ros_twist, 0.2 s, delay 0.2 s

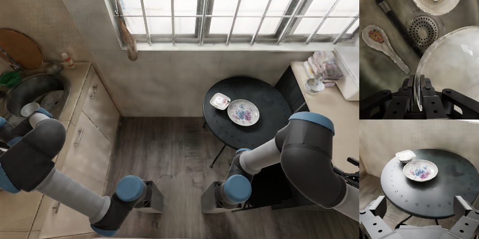R 84 -670 1085, 79 39 -47, 44 -90 0, 85. L 271 975 839, 4 29 -96, 17 94 29, 6. Camera -132 14 1828, 50 1 -87, 1 -100 0

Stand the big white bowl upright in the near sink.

right_twist: {linear: {x: 0.000, y: 0.000, z: 0.000}, angular: {x: 0.00, y: 0.00, z: 0.00}}
right_gripper: {position: 0.085}
left_twist: {linear: {x: 0.002, y: 0.052, z: -0.140}, angular: {x: 0.00, y: 0.00, z: 0.00}}
left_gripper: {position: 0.000}
